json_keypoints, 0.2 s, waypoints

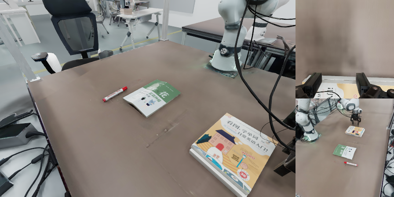R 519 407 50, 0 -1 -100, 100 1 0, 64. Camera 923 289 431, -51 -57 -64, -74 67 0
{"arm": {"points": [519.2, 408.1, 170.2, 477.1, 406.6, 50.1, 561.5, 407.1, 50.2]}}

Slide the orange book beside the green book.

{"arm": {"points": [520.3, 409.5, 155.9, 478.1, 408.6, 35.9, 562.1, 410.7, 35.8]}}
